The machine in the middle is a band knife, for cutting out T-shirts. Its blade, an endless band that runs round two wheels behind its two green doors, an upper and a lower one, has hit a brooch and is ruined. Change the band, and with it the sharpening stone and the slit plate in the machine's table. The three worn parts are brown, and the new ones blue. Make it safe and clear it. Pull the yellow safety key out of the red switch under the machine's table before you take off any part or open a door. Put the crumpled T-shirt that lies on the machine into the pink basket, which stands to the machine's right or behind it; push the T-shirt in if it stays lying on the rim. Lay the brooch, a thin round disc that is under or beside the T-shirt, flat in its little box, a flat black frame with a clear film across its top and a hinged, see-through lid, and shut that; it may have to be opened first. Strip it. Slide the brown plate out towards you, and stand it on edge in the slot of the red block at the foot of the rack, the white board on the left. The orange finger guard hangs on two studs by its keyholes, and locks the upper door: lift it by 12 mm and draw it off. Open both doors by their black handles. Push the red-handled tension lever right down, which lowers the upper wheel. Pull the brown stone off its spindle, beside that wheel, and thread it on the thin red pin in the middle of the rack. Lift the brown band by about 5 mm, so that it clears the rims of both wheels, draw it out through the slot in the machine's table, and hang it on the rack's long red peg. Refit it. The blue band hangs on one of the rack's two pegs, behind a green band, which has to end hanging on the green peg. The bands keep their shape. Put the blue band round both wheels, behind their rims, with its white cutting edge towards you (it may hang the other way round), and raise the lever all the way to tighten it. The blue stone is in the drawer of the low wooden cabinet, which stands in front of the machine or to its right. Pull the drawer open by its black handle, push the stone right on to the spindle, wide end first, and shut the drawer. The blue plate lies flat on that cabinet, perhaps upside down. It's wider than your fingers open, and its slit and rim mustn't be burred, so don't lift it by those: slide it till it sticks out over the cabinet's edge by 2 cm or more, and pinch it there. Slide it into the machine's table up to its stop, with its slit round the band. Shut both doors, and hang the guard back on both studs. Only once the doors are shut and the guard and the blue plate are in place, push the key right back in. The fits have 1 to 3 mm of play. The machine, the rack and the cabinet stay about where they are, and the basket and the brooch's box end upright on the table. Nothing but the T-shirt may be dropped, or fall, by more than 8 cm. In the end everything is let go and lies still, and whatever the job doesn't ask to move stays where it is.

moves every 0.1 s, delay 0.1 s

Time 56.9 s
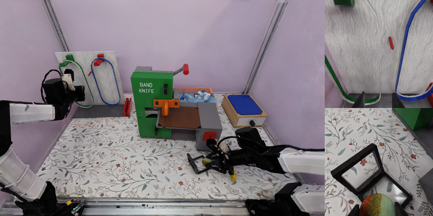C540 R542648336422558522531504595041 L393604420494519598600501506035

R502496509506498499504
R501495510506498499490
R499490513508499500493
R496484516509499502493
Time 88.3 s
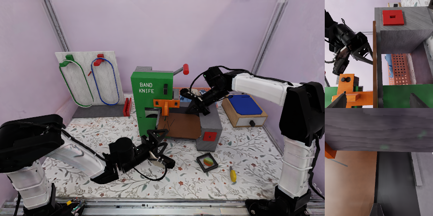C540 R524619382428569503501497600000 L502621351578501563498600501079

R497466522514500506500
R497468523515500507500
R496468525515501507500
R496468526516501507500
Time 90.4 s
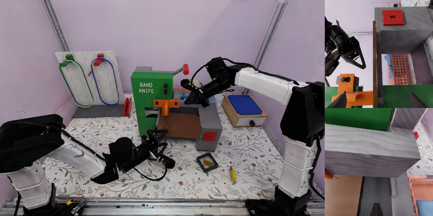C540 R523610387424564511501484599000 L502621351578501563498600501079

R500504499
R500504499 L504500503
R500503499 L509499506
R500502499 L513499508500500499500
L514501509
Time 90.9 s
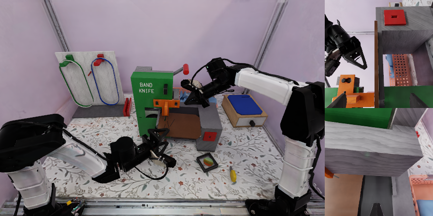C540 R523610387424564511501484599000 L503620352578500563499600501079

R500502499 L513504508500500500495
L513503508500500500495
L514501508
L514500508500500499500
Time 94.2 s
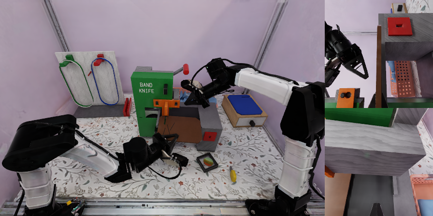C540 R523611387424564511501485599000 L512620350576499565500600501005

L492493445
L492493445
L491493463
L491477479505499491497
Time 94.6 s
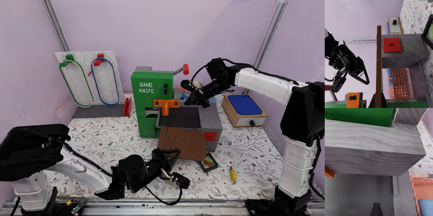C540 R523611387424564511501485599000 L513622332579502561496600501005

L491455492510498483497
L491436498511493479497
L493424499510489477497
L494419501507485478497
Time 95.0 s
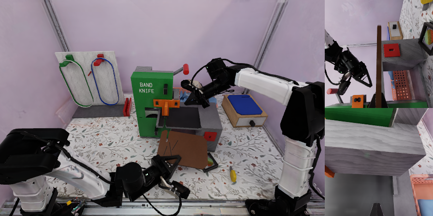C540 R523611387424564511501485599000 L513620328580499560497600507005

L495425499505488478497
L493434500503490480497
L489439503501489482497
L490436506498487483497
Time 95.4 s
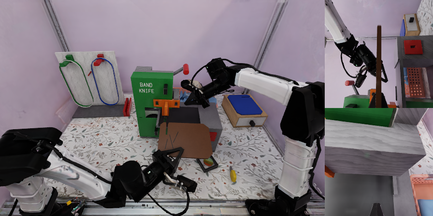C540 R523611387424564511501485599000 L514608328574489567505599512005

L492424506497485481497
L491430504497487482497
L487433507496487483497
L485441511494487485497
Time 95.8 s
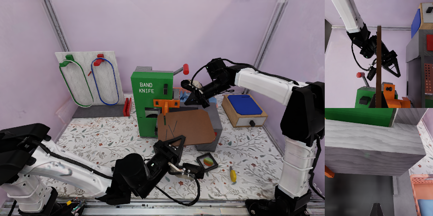C540 R523611387424564511501485599000 L514594331564483575512599511005

L484440514493486485497
L485445511494489485497
R498498491500503499514 L481443514493489483497
R497495481500506499506 L480444517492489483497
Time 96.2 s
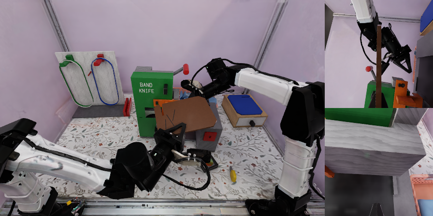C540 R523611387424564510501485599000 L514583333555483581516598509005

R496492473501509499505 L479440521491488482497
R494482478504508500500 L479446519493490483497
R490476478507511502505 L476447521493490483497
R489480478507515503505 L475450522493491483497
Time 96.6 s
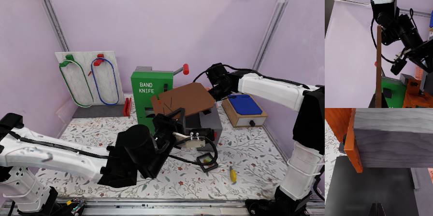C540 R523612378427567512505488599003 L512572338547484587523597505005

R490489471506518502500 L475446525492490482497
R490488480505515503500 L476452520494492483497
R486486488508517505500 L473452521494493482497
R484490494509519507500 L472453523494493482497
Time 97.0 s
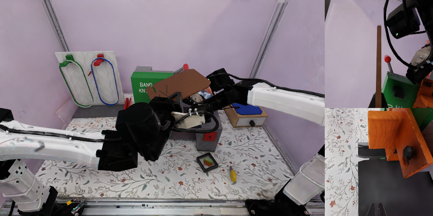C540 R520612366429567521515485598005 L509563345539486591530595502005

R482499489509520507500 L471449528494493481497
R483494492508516507500 L473453522495494482497
R479488499510517510508 L472456522495495482497
R475486505512518512508 L473459523495496482497
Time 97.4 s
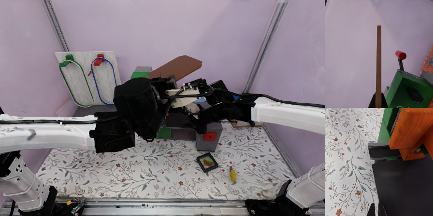C540 R515616359431566531525482595006 L505554354532488594538593499005

R470491500513519513506 L471456528495495481497
R474489499511515512500 L474459522497496482497
R472485503512516514505 L475463523496497482497
R470482508512517516505 L477469524495499483497
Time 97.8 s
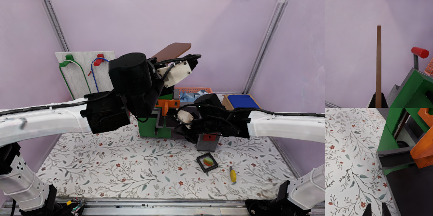C540 R508619354432560541535477591014 L498546362525490596547588497005

R464487505513518517500 L475467530495499482497
R469491503510514513500 L478471525496498484497
R470494503510515513505 L481479526495499484497
R471490506511517515505 L485486527494500485497
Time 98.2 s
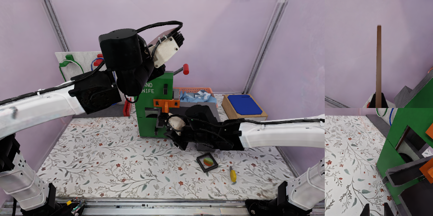C540 R498620352431550552545473585018 L490539371520493598556583495005

R466490503512518517500 L484488534493500484497
R472492501510514514500 L486490529494500486497
R476490503510515514506 L484493529493500486497
R478484506511517516506 L485496529492500485497
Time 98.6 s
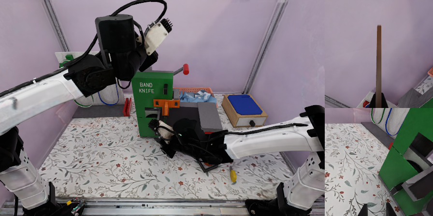C540 R489623349433542561553470580022 L485537380518498598562578491005

R474483504512518518500 L482496535491500483497
R477484502509515515500 L485496529494499485497
R479477504509515517506 L485502528493499485497
R483469509510517519506 L486505527492499485497
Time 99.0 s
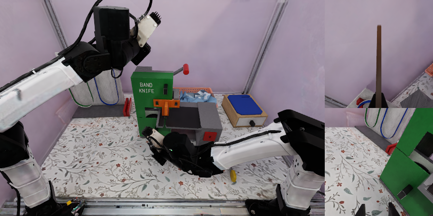C540 R483627348437534570562466571028 L478539391516507599569570484005

R482468509511519520500 L484504532490499483497
R485475505509515516500 L486499526494498485497
R492476506508516515506 L484503525493498484497
R498473509508518516506 L486508524492498484497
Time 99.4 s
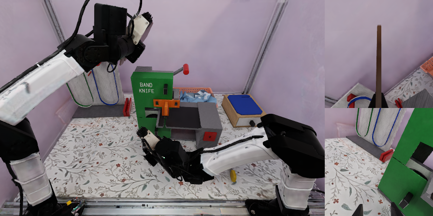C540 R478625349443523579572467561034 L473543400515517597575562478005

R498469512508520517505 L485509527491498483497
R503468514508521517508 L482512532490496483497
R510467515507521516508 L481517532490495483497
R516466517506522515505 L484517529490495484497
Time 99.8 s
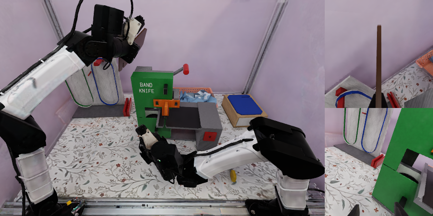C540 R477621352453513587582470549044 L467551408515529594581551471005

R524463517506521515500 L486519527490495484497
R531461518505521515500 L486518527491495484497
R536461517505520515500 L486519526491494484497
R539463514505520515500 L486521526492493485497
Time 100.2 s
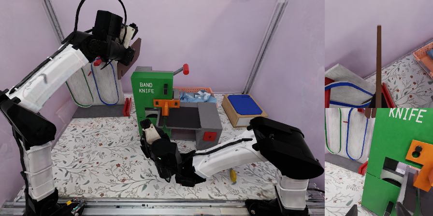C540 R481615355466506594590474535046 L461562415513543589587538468005

R543465511505521516500 L487521526493493485497
R544470508505521516500 L488523526493492485497
R535477505504516513500 L493511520497494488497
R528480509504515511500 L493515521497493489497
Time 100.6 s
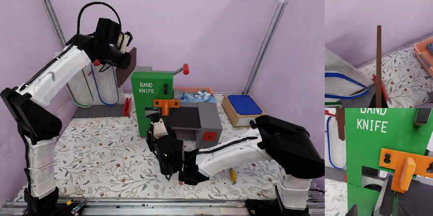C540 R489609358479500598596482520046 L456573421512555583592526470005

R523481513504515510500 L494517521497493489497
R522480517504517511500 L492519524497491489497
R518484515503514509500 L492514522499492491497
R512488516502512508500 L492520522498491492497
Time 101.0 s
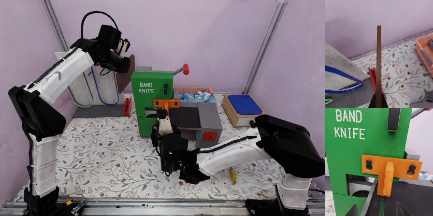C540 R494606361488496599599487511046 L453581424512561578594517472005

R507492518501510506500 L492522522499490492497
R505493521501509505500 L491526523498489491497
R504494518501508504500 L493522521500490493497
R504496512501506503500 L492528523500489494497
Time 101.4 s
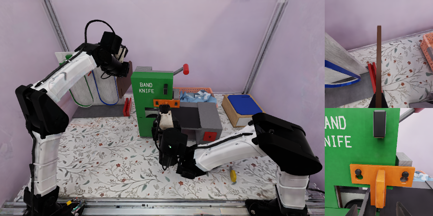C540 R497603366497494600600493502046 L450591428509568573597510479005

R502497506501505503500 L492531523501488494497
R501497503501504503500 L491532525502486494497
R500496503500503503500 L492523525504487495497
R500496503500503503500 L491521525506487496497
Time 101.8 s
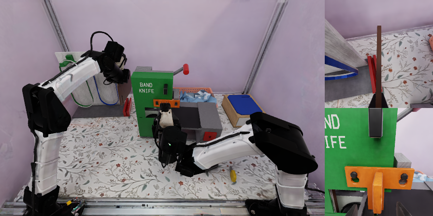C540 R497604368499494600600493500046 L447603430505574567599506487005

R500496503500503502500 L490517523508487496497
R501499502 L490515521509487497497
R501503502 L490510521509487497497
R501503501 L491501521510488497497
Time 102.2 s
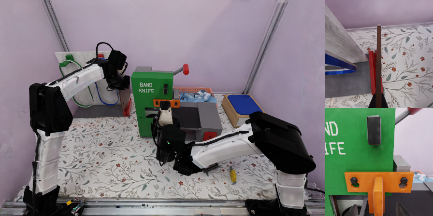C540 R497602368502493600600495498046 L445614431501577564600504494005

R501502501 L493499521511490498497
L494502519510492499497
L495505516508494500497
L495504516508495500497
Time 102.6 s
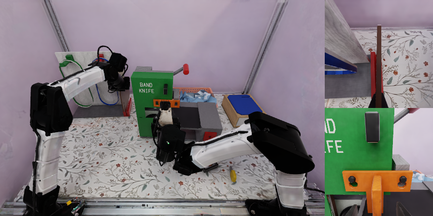C540 R498602369503494600600495497046 L444616433499576565600502500005

L496502516509495499497
L496503516509495500497
L496500515509495500497
L496494515509495500497
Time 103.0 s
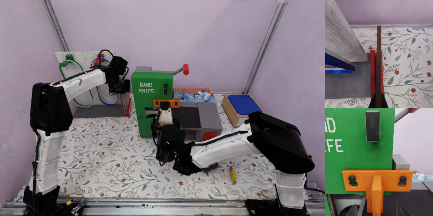C540 R498603369503494600600494497046 L444620433498576565600502500005

L496491516510495499497
L496491515509495500497
L496492514509496500497
L495492513508496500497
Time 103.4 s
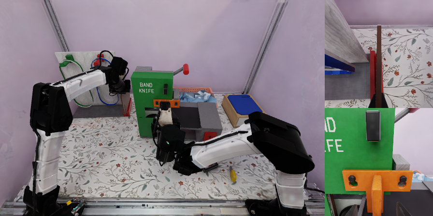C540 R498603369503494600600494497046 L444620433498575566600502501005

L496493513508496500497
L498492510507497499497
L499492509505498499497
L501495505503499499497
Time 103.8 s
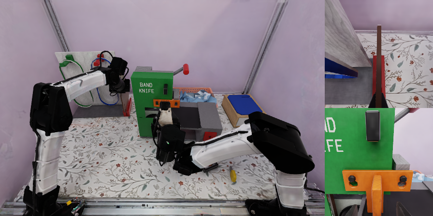C540 R498603369503494600600495497046 L443619436495572569600502504005

L501497502
L501498501
hold
hold
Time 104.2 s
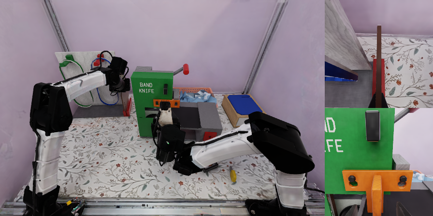C540 R498603369503494600600495497046 L443618437495570571600502505005

hold
R501499507500501501496 L500504499500501499497
R502499514501503502500 L500508499501501498497
R502499518501504502500 L499512499
R500498519501504502500 L499513498501501498497
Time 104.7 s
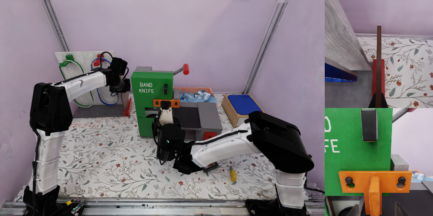C540 R499603370505494600600495495043 L443620437495570571600502505005

R497497516501503503500 L501506499502501498497
R496495514501503503500 L501502500503501498497
R496495510501502503500 L501505499503501498497
R496497506 L501509499502501498497
